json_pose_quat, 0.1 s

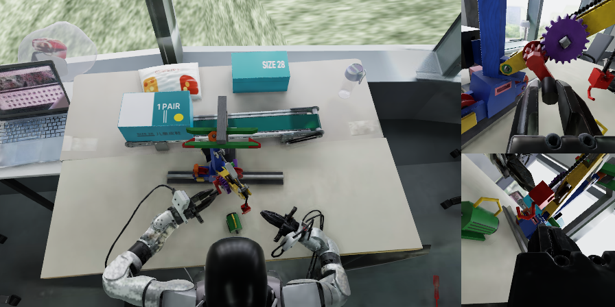R 249 -86 91, 47 86 20, 48 -44 76, 0. L 302 70 126, 54 -84 0, -83 -53 17, 15. Camera -30 8 1063, 45 0 -90, -3 -100 -2
{"right": {"position": [0.249, -0.086, 0.091], "rotation": [0.069, -0.353, -0.527, -0.770], "gripper": 0.000}, "left": {"position": [0.302, 0.070, 0.126], "rotation": [0.392, 0.647, -0.287, 0.587], "gripper": 0.015}}

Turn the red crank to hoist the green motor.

{"left": {"position": [0.294, 0.063, 0.143], "rotation": [0.402, 0.636, -0.295, 0.589], "gripper": 0.000}}
